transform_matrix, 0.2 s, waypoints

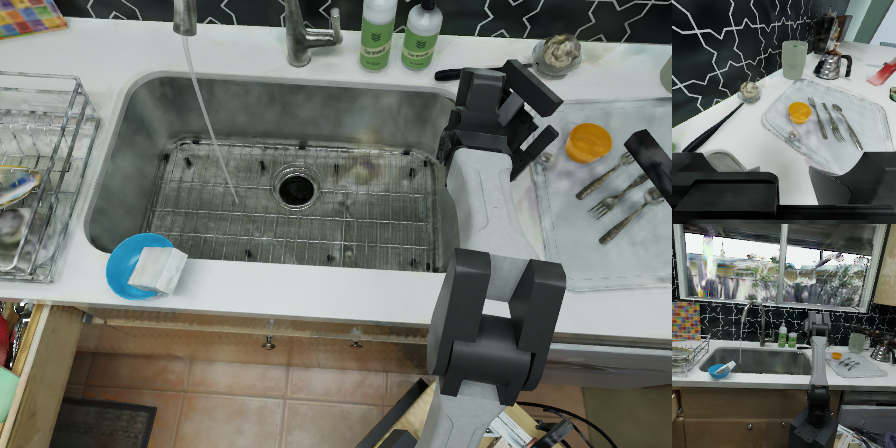R 506 261 352, 87 -17 -47, -18 -98 3, 74. Camera -5 151 996, 28 29 -91, 73 -69 0
matrix: 0.468 -0.181 0.865 0.506 -0.057 -0.983 -0.174 0.261 0.882 0.032 -0.470 0.352; gripper: 0.074

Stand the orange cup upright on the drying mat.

matrix: 0.449 -0.217 0.867 0.496 -0.092 -0.976 -0.197 0.255 0.889 0.008 -0.459 0.368; gripper: 0.073
